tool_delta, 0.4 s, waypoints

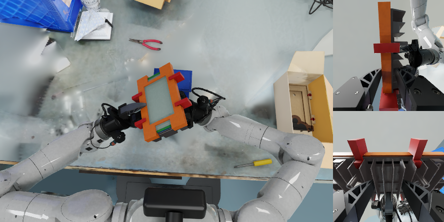R -2 693 250, -76 -65 4, -18 27 95, 54. L -68 698 239, 85 -45 28, 50 85 -14, 35. Camera 1038, 0 95 31, 100 0 0

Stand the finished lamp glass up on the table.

R500500500500500500460 L500499502500500499465
